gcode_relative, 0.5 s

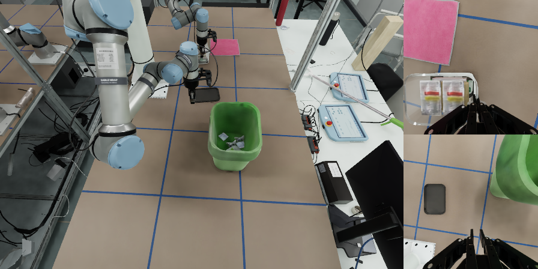R 327 -343 205, 0 0 -100, 14 -99 0, 20. L 347 234 82, -2 8 -100, 21 -97 -8, 3. Camera 425 -1125 1021, -4 57 -82, 100 5 -1

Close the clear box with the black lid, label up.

T2 G91 G1 X-0.1 Y-1.0 Z12.6 A-0.3 B0.0 C-0.1 S15.7
